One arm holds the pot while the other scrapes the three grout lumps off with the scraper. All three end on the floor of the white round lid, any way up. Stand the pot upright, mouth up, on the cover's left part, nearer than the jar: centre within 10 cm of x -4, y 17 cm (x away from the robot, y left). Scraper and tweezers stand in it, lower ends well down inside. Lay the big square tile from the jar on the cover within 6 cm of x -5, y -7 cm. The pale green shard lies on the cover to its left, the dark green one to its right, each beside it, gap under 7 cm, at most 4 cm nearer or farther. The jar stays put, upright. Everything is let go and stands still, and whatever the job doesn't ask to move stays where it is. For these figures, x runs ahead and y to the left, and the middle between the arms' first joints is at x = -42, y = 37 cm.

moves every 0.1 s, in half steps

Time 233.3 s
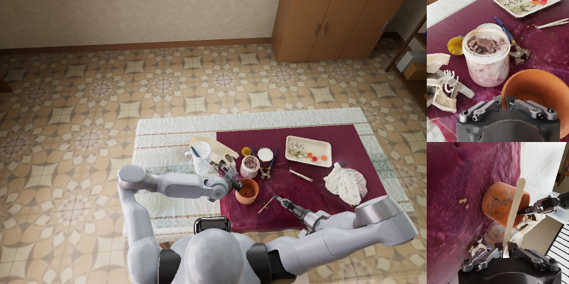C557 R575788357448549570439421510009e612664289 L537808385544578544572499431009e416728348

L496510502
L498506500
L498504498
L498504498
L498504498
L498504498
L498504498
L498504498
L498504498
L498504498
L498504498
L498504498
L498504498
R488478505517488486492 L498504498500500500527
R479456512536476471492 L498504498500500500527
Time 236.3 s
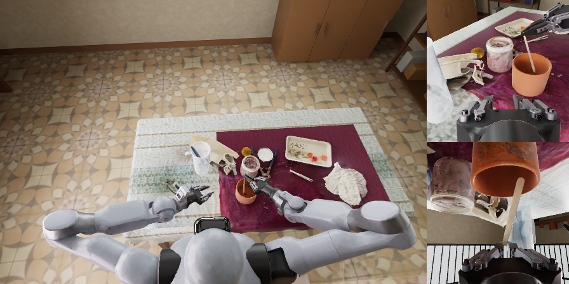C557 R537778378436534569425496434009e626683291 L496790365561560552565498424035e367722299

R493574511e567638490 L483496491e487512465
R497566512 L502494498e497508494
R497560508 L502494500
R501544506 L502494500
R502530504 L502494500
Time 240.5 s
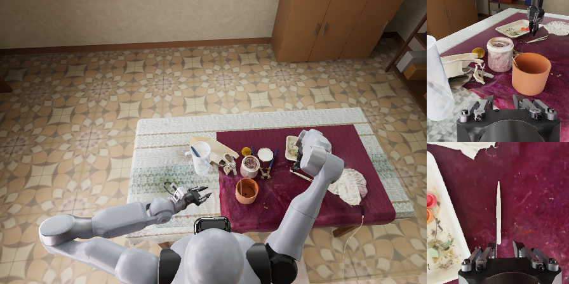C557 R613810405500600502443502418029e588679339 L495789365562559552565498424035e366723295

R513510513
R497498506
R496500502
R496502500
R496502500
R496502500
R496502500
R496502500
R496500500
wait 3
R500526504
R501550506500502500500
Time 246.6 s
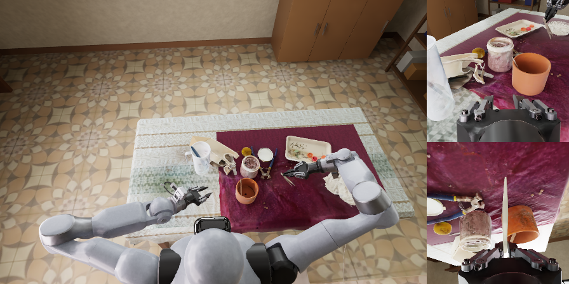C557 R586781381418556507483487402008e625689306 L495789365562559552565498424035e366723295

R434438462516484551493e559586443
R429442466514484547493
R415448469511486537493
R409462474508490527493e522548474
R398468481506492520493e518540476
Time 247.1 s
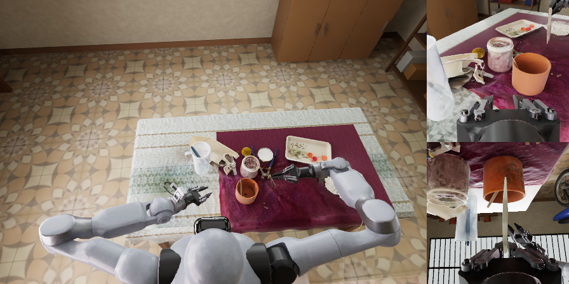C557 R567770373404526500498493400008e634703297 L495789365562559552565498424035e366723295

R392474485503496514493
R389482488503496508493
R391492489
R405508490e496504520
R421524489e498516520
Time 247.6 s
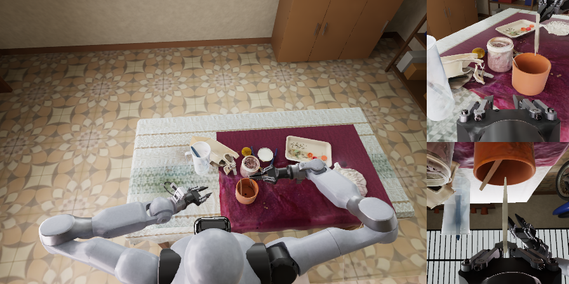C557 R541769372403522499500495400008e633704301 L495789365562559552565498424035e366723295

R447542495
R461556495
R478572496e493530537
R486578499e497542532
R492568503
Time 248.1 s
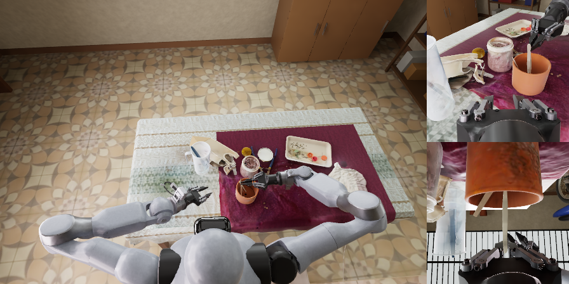C557 R534785371402522498500495400008e631710309 L495789365562559552565498424035e366723295

R492560503
R496544502
R500530502e508536495
R500514504e513532485
R503500506
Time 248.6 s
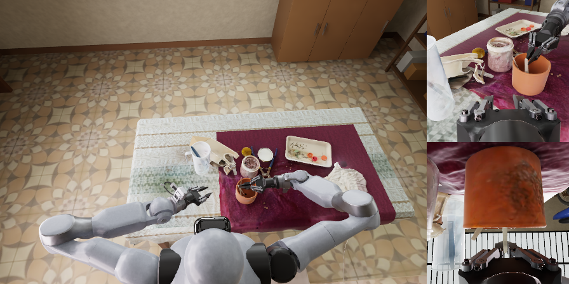C557 R533793371402522498501494400008e630716313 L495789365562559552565498424035e366723295

hold
hold
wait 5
R500500500500500500523
R500500500500500500523
R500500500500500500519
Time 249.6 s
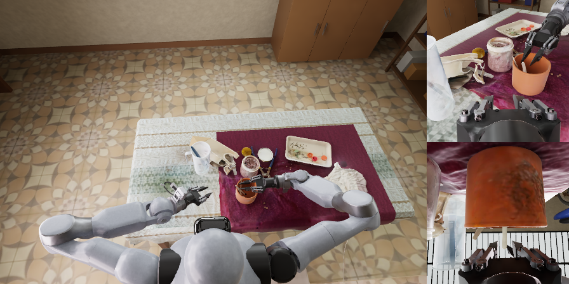C557 R533793371402522499500495400027e631716312 L495789365562559552565498424035e366723295

R500500500500500500505
hold
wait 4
R524484500
R550468502
R563466511501502492500
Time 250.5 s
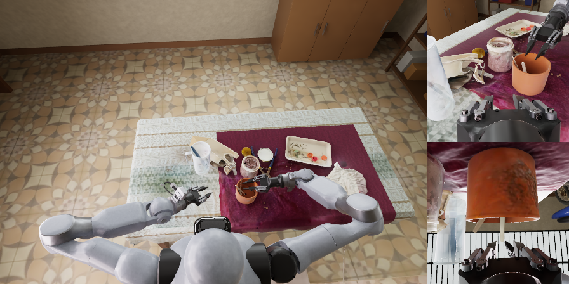C557 R539790371403523498501494400030e632716308 L495789365562559552565498424035e366723295

R565472512503500484500e523506440
R565484514505496467500e519502446
R566494522508494455500
R562496525509490445500
R562502525509490439500
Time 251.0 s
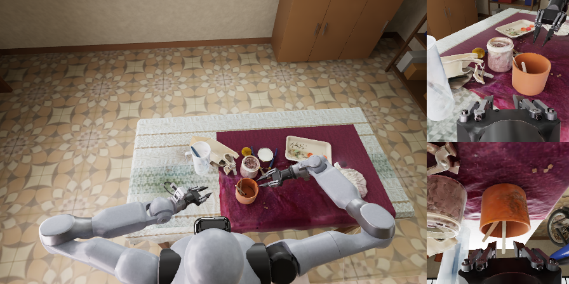C557 R557789374419559494504496400030e636713298 L495789365562559552565498424035e366723295

R556504519509492439500
R551508512507496439500
R536520495501506442500
R521526482499516446500
R507536463498528450500
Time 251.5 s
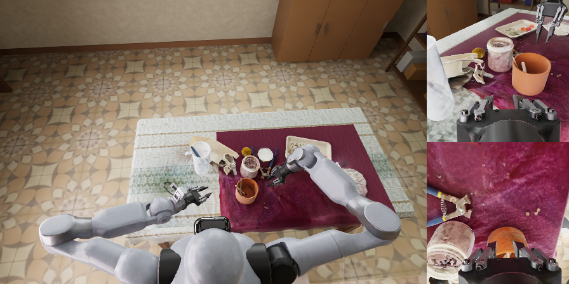C557 R568795375462592500493497400030e633705298 L495789365562559552565498424035e366723295

R496538454496536454500
R489544445496536456500
R487546443496536456500
R486558435496522472500e421362563
R512570431498514476500e440410543
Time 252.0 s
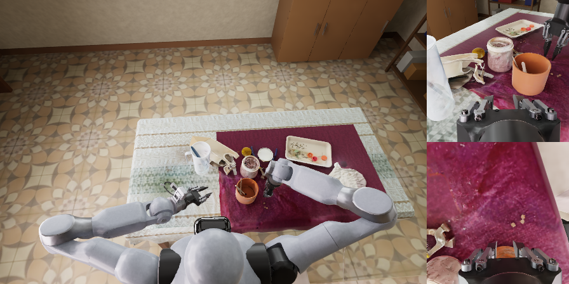C557 R565807364494600505464503407030e625688305 L495789365562559552565498424035e366723295

R509548447495504490500
R500516474
hold
hold
hold
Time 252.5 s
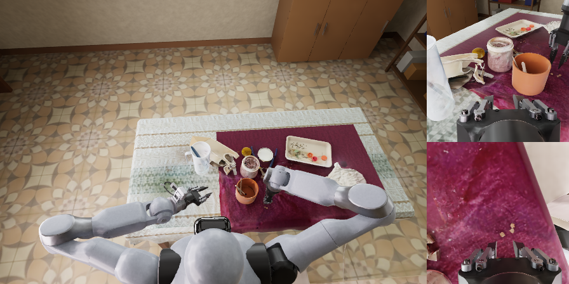C557 R565811359496600503463501407030e622685308 L495789365562559552565498424035e366723295

R504524504500500498490
R508548505500500498490
R506546499500500500492e473488536
R502534500e465472533
R506524499
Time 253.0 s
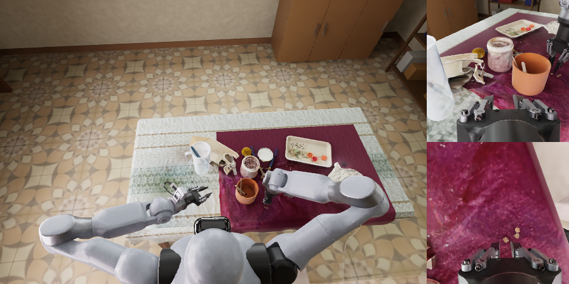C557 R566820360497600504464502407020e618684314 L495789365562559552565498424035e366723295

R504520496
R502510498e479484516
R500504498e479480514
hold
hold
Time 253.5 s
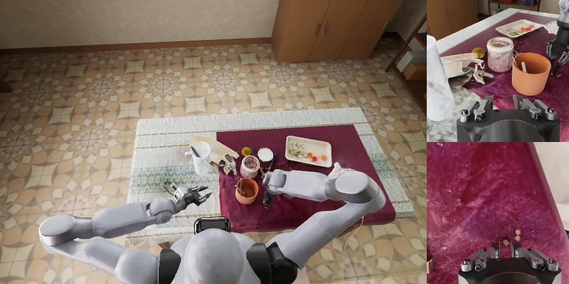C557 R566821360497600504463502407020e615682317 L495789365562559552565498424035e366723295

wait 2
R502504498
R500506498
R500506498e477484514
R500506498e477484514
R502506496
R500506496
R500506496
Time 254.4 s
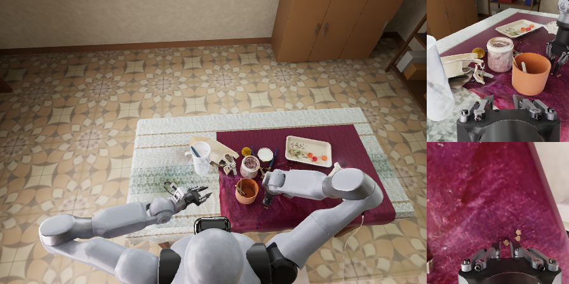C557 R566822360497600504463503407019e612679318 L495789365562559552565498424035e366723295

R500506496
R500506496
R500506496
R500506496
R500506496
R500506496
R500506496
R500506496
R500504496498500500482
R500504496498500500482
R499502494498500502490e481484508
R498500496498500502494e483484508
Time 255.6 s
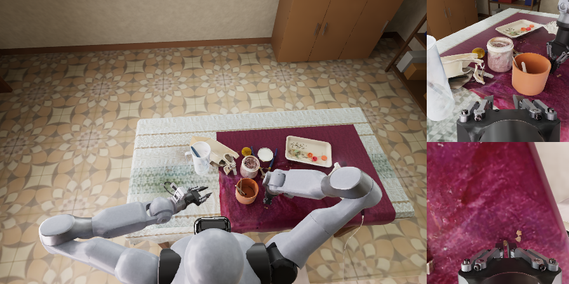C557 R567822360497600504463502407007e610677319 L495789365562559552565498424035e366723295

R500488496498500500494
R500478496498502500494
R498458502e472454480
R498444502e464440473
R500462504
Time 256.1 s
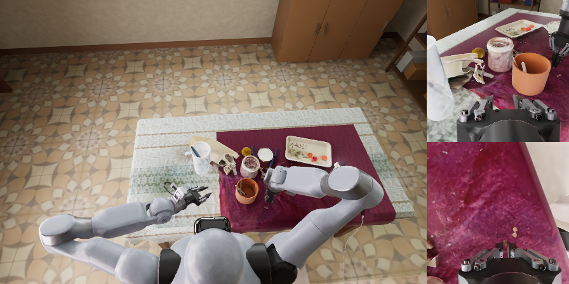C557 R567814360497600503462501407007e605670316 L495789365562559552565498424035e366723295

R498488502
hold
R496498500
R496498500
R496498502
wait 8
R516494549502502502494
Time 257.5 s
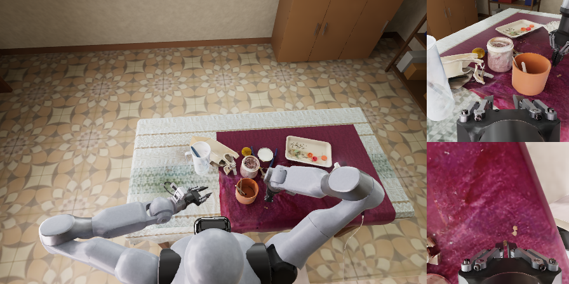C557 R567813361496600502462501407007e604669316 L495789365562559552565498424035e366723295

R533486600502506502494
R548482632504510502494e471506541
R548482634504510502494e470512547
R548484630504512500494
R541484629504512502494
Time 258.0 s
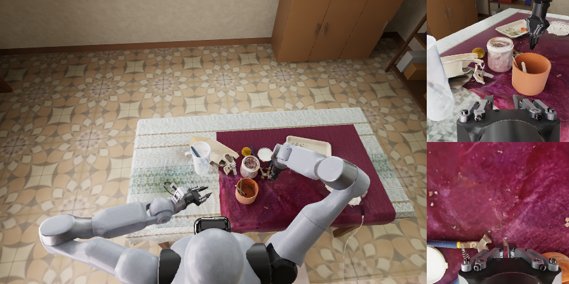C557 R576809390494600504455501411007e599673326 L495789365562559552565498424035e366723295

R525490630504512504494
R516496633504512504494
R495506631504512504494
R486510634504514504494
R480522620502512502494
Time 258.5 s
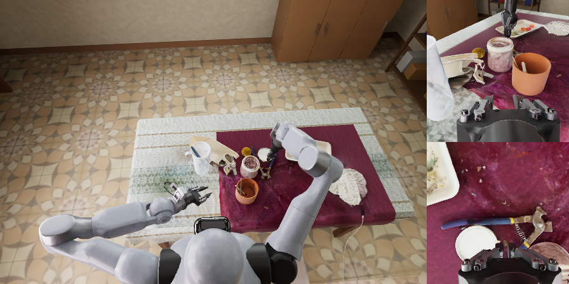C557 R575809422490599507446500416007e589686342 L495789365562559552565498424035e366723295

R484528612502510500494
R487538585502506500494
R492542571
R497538538
R500534518
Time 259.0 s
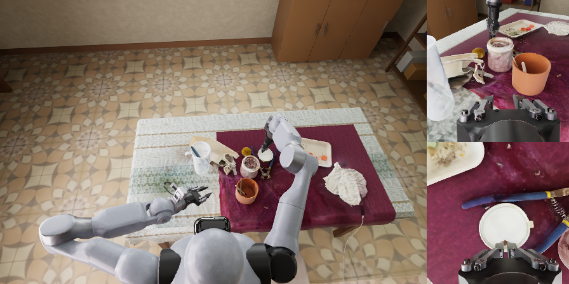C557 R572818439490599508443501418007e580702354 L495789365562559552565498424035e366723295

R505518506
R502508502
hold
hold
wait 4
R500500500500500500514
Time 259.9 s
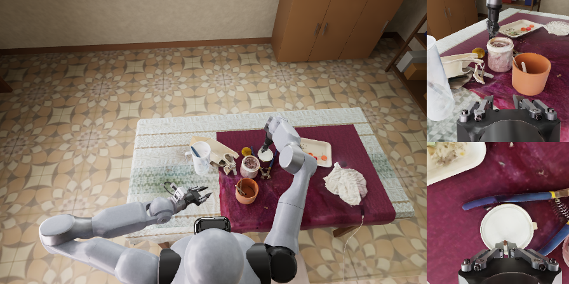C557 R572820439490599508443501418008e580704354 L495789365562559552565498424035e366723295

R500500500500500500513
R500500500500500500511
hold
hold
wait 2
R502468496
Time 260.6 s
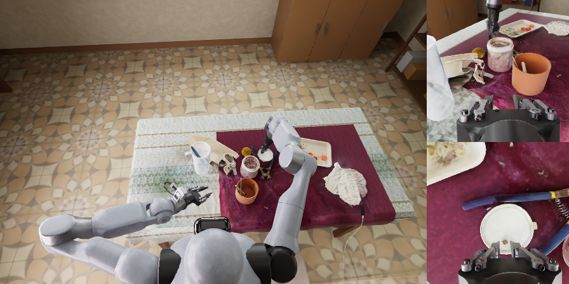C557 R572819439490599508443501418019e581702353 L495789365562559552565498424035e366723295

R501438490
R516438452500500498500
R528462411498498496500
R531484375496496496500
R528488363496496496500
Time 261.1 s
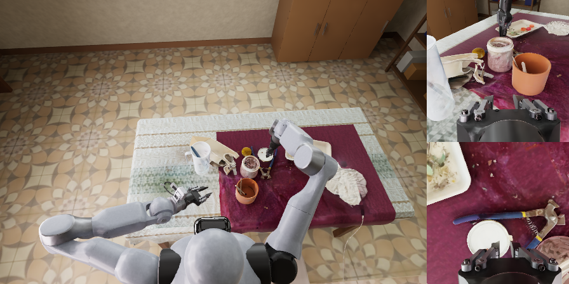C557 R577808422492599509445503417019e589685342 L495789365562559552565498424035e366723295

R517492354494496497500
R507494355494496497500
R489498356494494497500
R480500357496494496500e518446432
R468502358496494496500e505448439
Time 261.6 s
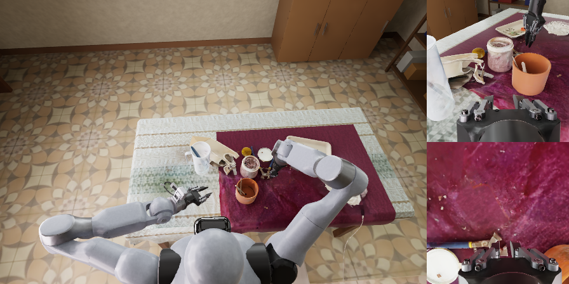C557 R576807389495600506448503414019e598671324 L495789365562559552565498424035e366723295

R464504359496496496500
R462510369496496498500
R463514377
R468520390e488476477
R469522398496500498500e479478490
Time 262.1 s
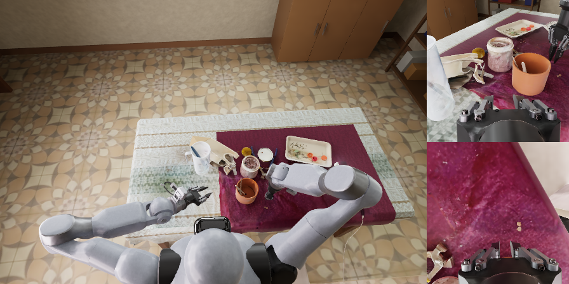C557 R567810361496600505450503414019e600664314 L495789365562559552565498424035e366723295

R486514437
R496506472
R504500498
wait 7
R504524498
R508548495
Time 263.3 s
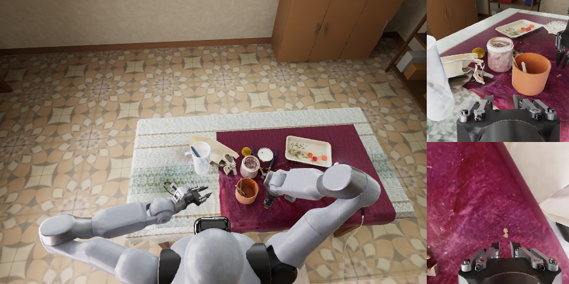C557 R567814355498600504450502413019e599664315 L495789365562559552565498424035e366723295

R503548492
R502536496
R498526500
R496520502
R496510502
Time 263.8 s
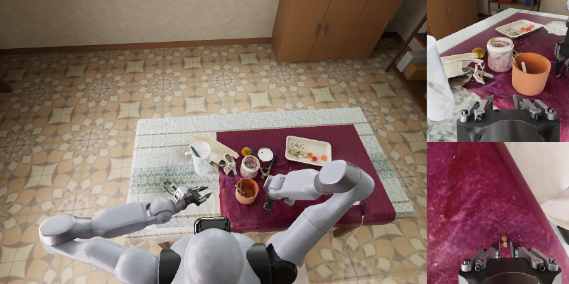C557 R567821354498600503450502413019e600669321 L495789365562559552565498424035e366723295

R496504502
R496502502
R496502502
R496502502
R496502502
R496502502
R496502502
R496502502
R496502502
R496502502
R496502502
R496502502
R496502502500500502481
R496502502500500502481
R496502500500500502490
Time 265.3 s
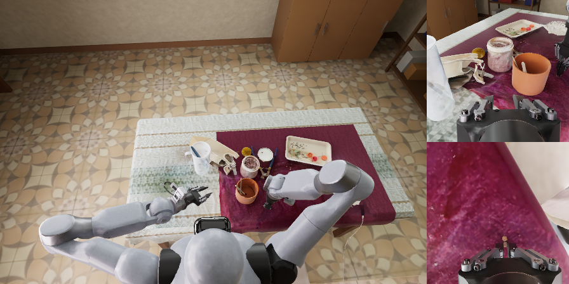C557 R567822354498600503450502413007e600669321 L495789365562559552565498424035e366723295

R496500502500500502494
R498488500500500502494
R498476502500500502494
R498460502
R500448500
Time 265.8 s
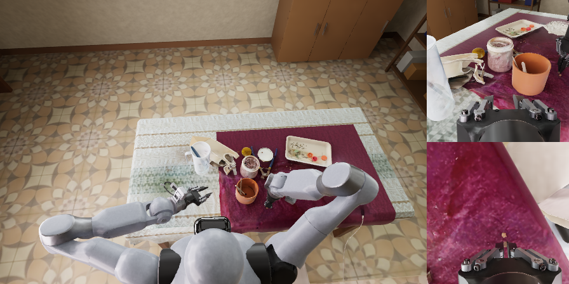C557 R567816354497600503450501413007e600666317 L495789365562559552565498424035e366723295

R500464502
R500488502e487486493
Re488494503
hold
hold
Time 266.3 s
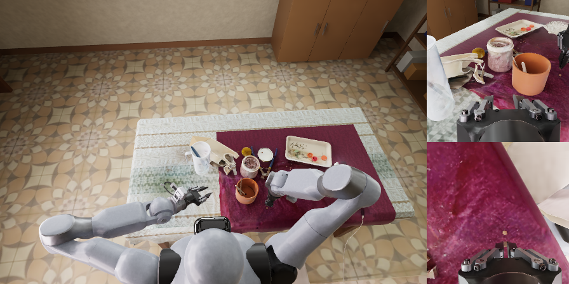C557 R567813354497600504450502413007e598663315 L495789365562559552565498424035e366723295

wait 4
R514494551
R529488602502502502494
R541482643506504501494
R540482639504504502494
R540482641506504501494
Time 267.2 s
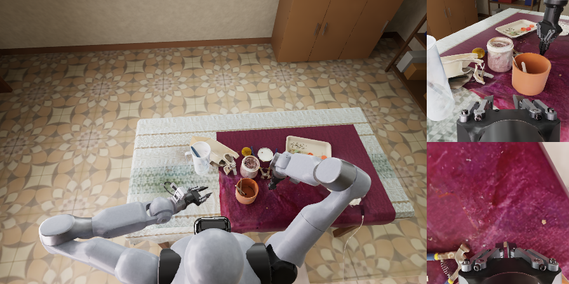C557 R574810378494600503448500414007e595667323 L495789365562559552565498424035e366723295

R540482639506504501494
R532486638506504501494
R526490640506504501494
R510500640504506504494
R500506641506506503494
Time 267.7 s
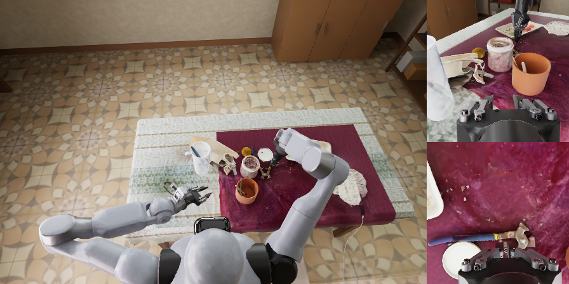C557 R579809411491599506445500417007e590679337 L495789365562559552565498424035e366723295

R491518629506504503494
R490524619504504504494
R492534595
R497538579
R498536544
